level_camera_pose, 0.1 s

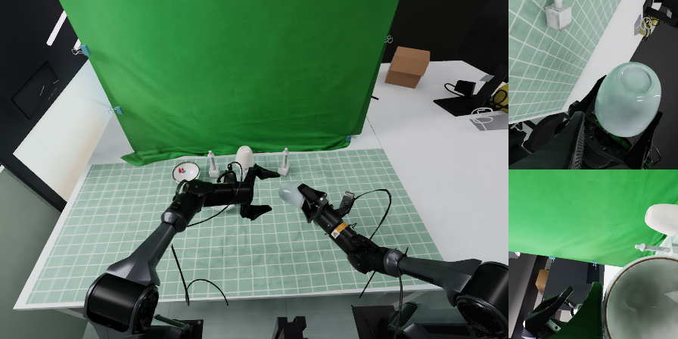R 130 618 407, -61 -2 80, 8 99 10, 73. L 33 589 402, 87 39 31, 21 -85 49, 99. Camera 855, -2 77 63, 100 2 0
R533655352439498580508599510073 L508647350587539531521415549099

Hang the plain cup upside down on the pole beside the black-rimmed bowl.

R532654352439497580509599510066 L509648351587539530521416549100
